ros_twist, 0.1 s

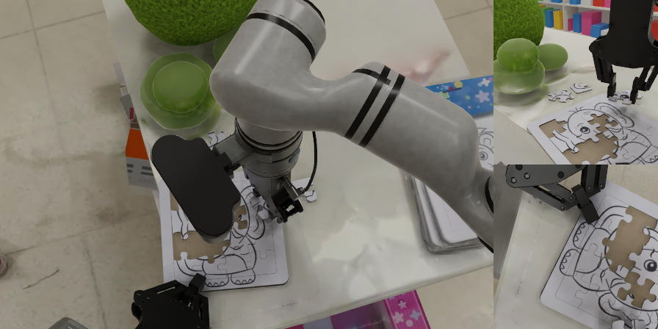R 406 -34 34, 2 -4 -100, 96 28 1, 25. L 344 66 13, 61 -65 -45, -73 -69 0, 0. Camera 125 79 839, 37 -12 -92, -30 -95 0

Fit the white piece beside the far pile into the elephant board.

right_twist: {linear: {x: 0.009, y: 0.059, z: 0.003}, angular: {x: -0.07, y: -0.06, z: 1.81}}
right_gripper: {position: 0.019}
left_twist: {linear: {x: 0.000, y: 0.000, z: 0.000}, angular: {x: 0.00, y: 0.00, z: 0.00}}
left_gripper: {position: 0.000}
